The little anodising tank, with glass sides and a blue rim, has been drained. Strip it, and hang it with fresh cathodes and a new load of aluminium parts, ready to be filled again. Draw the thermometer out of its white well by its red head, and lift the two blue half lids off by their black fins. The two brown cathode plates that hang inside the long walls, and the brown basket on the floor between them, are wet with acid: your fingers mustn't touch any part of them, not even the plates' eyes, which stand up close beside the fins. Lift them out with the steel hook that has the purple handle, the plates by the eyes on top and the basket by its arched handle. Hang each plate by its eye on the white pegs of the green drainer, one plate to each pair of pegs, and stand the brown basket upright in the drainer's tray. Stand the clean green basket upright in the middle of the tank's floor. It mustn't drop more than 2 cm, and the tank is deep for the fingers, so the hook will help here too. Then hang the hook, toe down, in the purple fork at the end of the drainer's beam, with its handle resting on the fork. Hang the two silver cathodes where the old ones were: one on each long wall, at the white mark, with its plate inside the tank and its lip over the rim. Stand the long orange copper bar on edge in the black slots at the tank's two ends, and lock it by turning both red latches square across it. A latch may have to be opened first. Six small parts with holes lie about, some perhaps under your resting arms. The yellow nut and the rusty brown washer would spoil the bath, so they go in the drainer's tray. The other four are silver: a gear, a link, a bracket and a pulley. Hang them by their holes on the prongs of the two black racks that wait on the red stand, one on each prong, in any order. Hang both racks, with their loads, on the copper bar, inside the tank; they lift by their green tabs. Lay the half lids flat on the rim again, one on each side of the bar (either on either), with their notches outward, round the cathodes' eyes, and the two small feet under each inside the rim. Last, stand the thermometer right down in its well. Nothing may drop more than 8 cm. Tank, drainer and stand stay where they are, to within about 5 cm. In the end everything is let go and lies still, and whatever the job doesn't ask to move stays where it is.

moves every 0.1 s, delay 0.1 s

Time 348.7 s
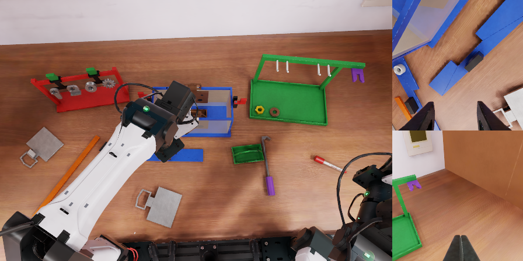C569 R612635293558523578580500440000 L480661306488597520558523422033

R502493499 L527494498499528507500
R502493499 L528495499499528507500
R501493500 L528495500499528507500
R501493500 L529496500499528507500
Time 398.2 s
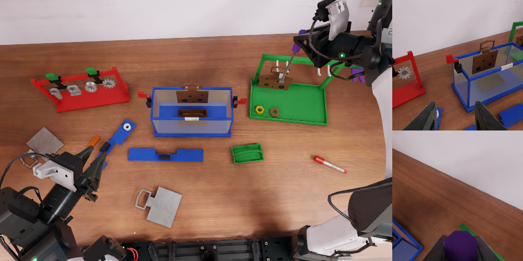C569 R563624364443550566578506563020 L447637294540521589591501459030

hold
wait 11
R501502490502500501490
R503503479505501501490
R502506468505501501490
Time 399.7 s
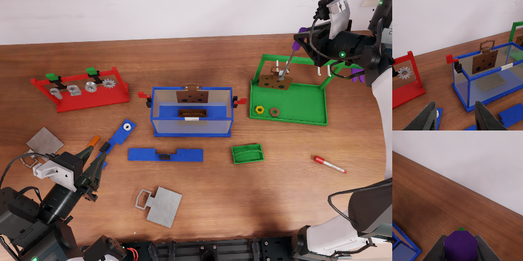C569 R562623363443546568577503564020 L447637294540521589591501459030

R500504464504500502490
R496498464
R492497463497502501490
R485489473497502500490
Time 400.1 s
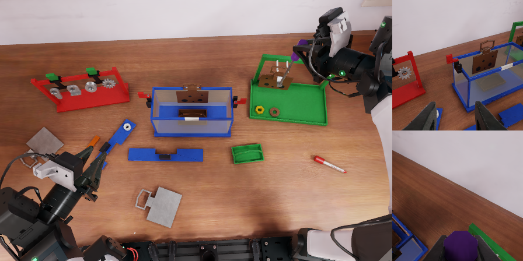C569 R560620353441541570576500565020 L447637294540521589591501459030

R481484482498502500490
R478482490499502499490
R481478495500503499490
R471468493501503499490
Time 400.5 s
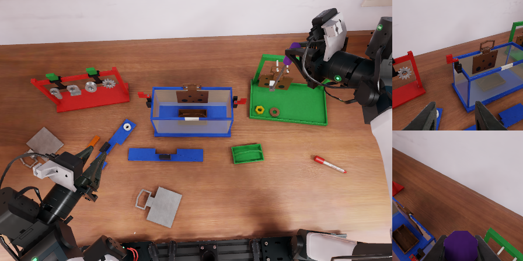C569 R551614348439541567574500567020 L447637294540521589591501459030

R461462489501503499490
R458468488500503499490
R465477490500505499490
R471487493498506499490
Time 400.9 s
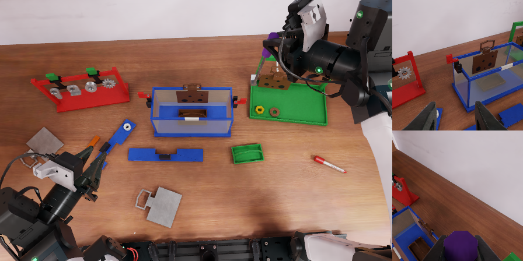C569 R533602343435539565570499571020 L447637294540521589591501459030

R484495497497507499490
R486504499498507499490
R484514500497507498490
R478521498496506498490
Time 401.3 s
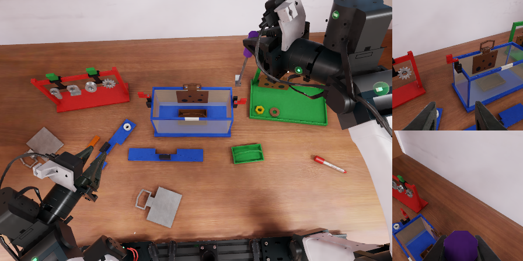C569 R524599341435539565570499571020 L447637294540521589591501459030

R476529497494505497490
R478536500494506497490
R478540502495506497490
R479546503494506496490
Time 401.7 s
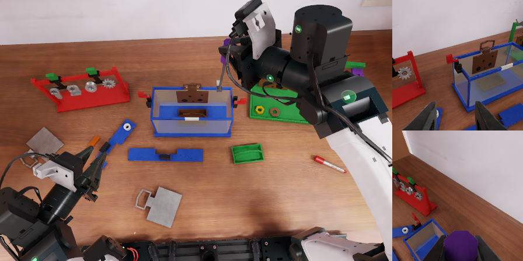C569 R512604338433539563568500573020 L447637294540521589591501459030

R486542504493506495490
R484542504494506495490
R480545504495506496490
R474551502494505495490
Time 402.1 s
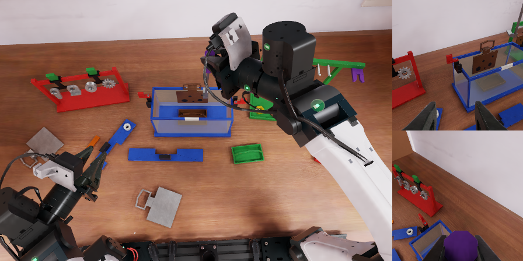C569 R503610336432539562567500574020 L447637294540521589591501459030

R482549503493506495490
R491548513494506494490
R499545519496506495490
R501545520497505494490
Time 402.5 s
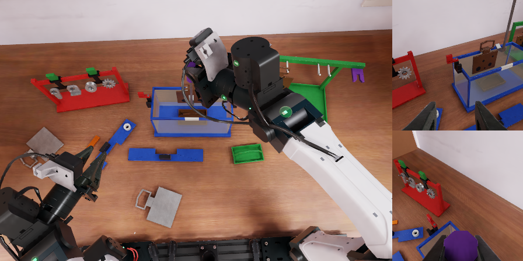C569 R495617337432540561567501574020 L447637294540521589591501459030

R504533522497504495490
R505518525499504497490
R505507518500504498490
R506497510501504499490
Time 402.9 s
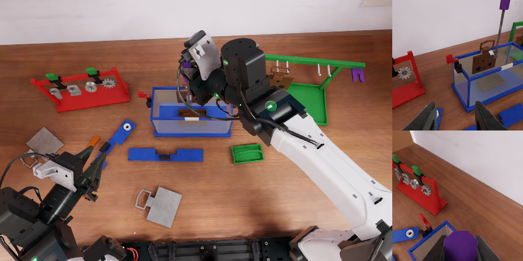C569 R494623341433543561568501574020 L447637294540521589591501459030

R506497506501504499490
R506500505500504499490
R507502505500503499490
R507502505500503499490
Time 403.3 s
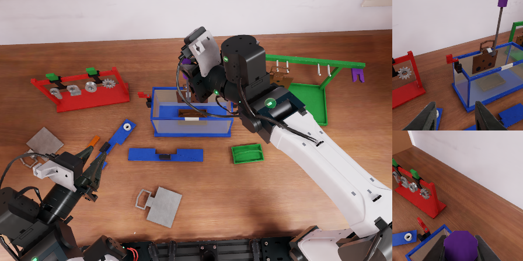C569 R493622342433541561568501574020 L447637294540521589591501459030

R506502505500503499490
R506502505500503498490
R507502505500503498490
R507502505500503499490
R507503505500504499490
R507504505500504498490
R507504505500503498490
R507504505500503498490
R507504505500503498490
R511505503500504498490
R515505502501504498490
R515506502501504498490
R517507502501505497490
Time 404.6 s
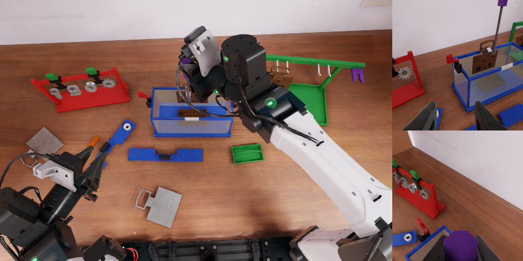C569 R494622342433541562568501573020 L447637294540521589591501459030

R518508503501505497490
R517508503501505497490
R512506503500504497490
R507504502500503498490
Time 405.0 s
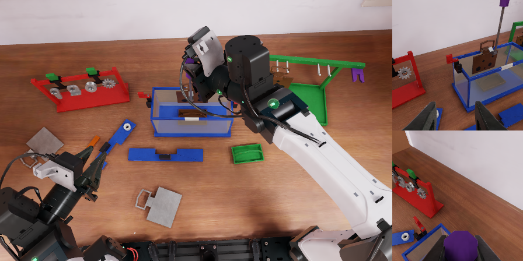C569 R495622342433541562569501573020 L447637294540521589591501459030

R504502502500502499490
R502502502
R503502502
R504502503
R504502503
R504502503
R504502503
R505502504
R505502504
R504502503
R503502502
R503502502
R503502502
R503502502
R503502502
R503502502
R502502501
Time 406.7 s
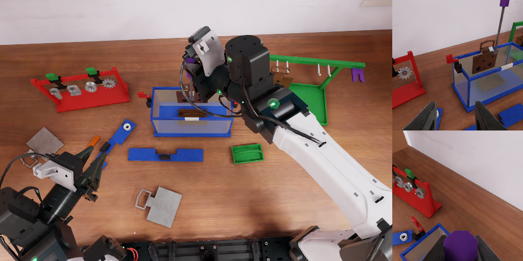C569 R496622343434541563569500572020 L447637294540521589591501459030

hold
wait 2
R503508502
R505515505501500500490
R506518508502499500490
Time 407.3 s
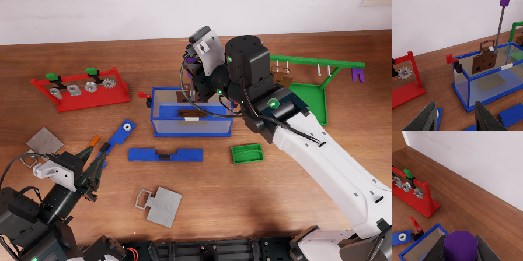C569 R496621344434539564570499572020 L447637294540521589591501459030

R507523508
R506520508500499500490
R503519506501498500490
R500510502500498501490
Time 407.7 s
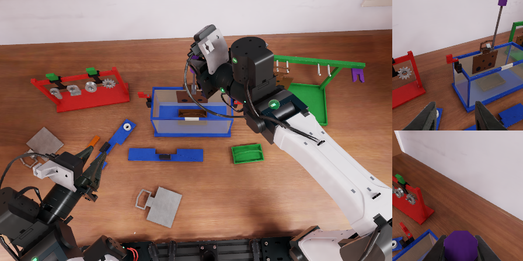C569 R498622347435535568571497570020 L447637294540521589591501459030

R497501499500498501490
R497500499
R497500499
R497500499
R497500499
R497500499
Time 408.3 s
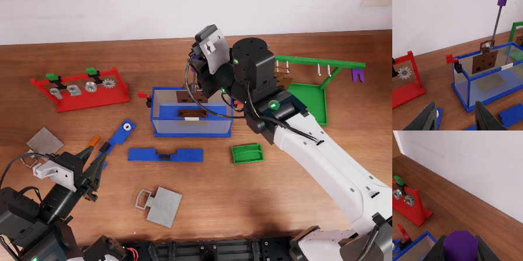C569 R498622347435535567571497570020 L447637294540521589591501459030

R497501500
R498500500
hold
hold
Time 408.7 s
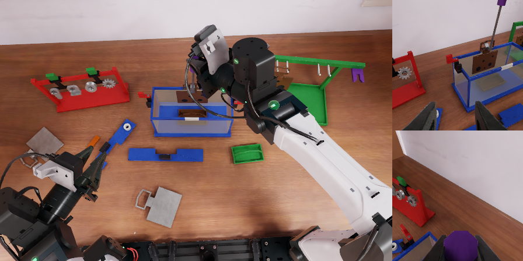C569 R498622346434534567570498571020 L447637294540521589591501459030

hold
hold
hold
hold
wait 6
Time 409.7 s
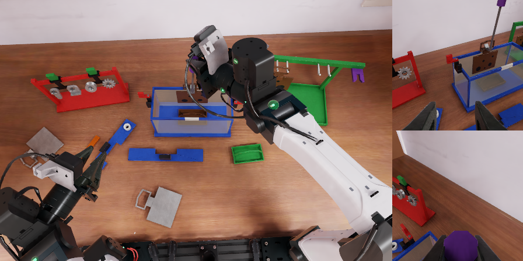C569 R497622346434534566570498571020 L447637294540521589591501459030

hold
R499498503499500499490
R498496506497500498490
R498496508496500497490
R499496508496500497490
R499496507497500497490
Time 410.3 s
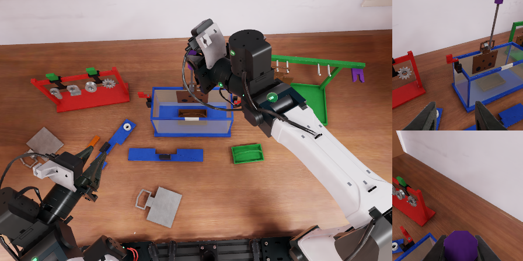C569 R496621349434538565570499571020 L447637294540521589591501459030

R500495507497500497490
R501491505498500498490
R502487503
R502485500
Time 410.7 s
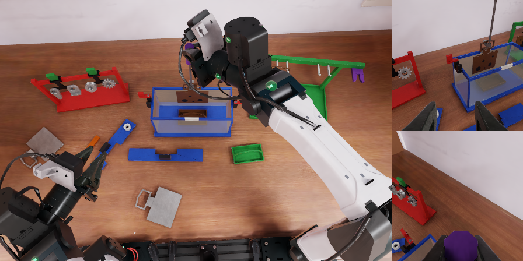C569 R495618350435541564570500572020 L447637294540521589591501459030

R501484499
R501480497
R501476494499502500490
R500468491501501499490
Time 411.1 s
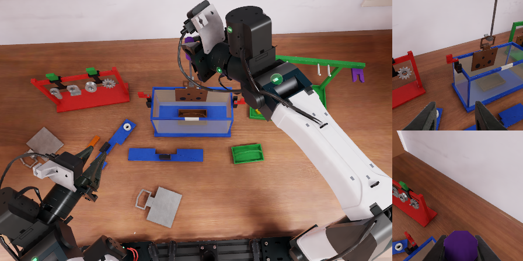C569 R496612349435542563570500572020 L447637294540521589591501459030

R501462490504501499490
R500454489507501499490
R500451487508501498490
R500448487510501498490
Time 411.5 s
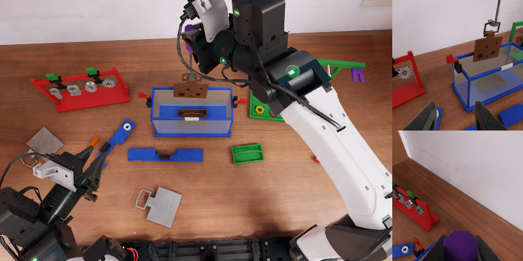C569 R496598346434539564569498572020 L447637294540521589591501459030

R501449489510502498490
R512452483509502499490
R523454478509502500490
R533475476504502499490
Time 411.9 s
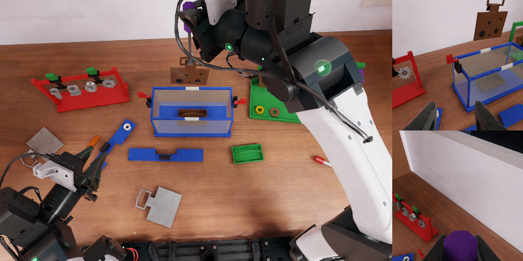C569 R497582342434533567569493572020 L447637294540521589591501459030

R541486472501502498490
R539490475501502498490
R537493474500501498490
R535498474498500498490
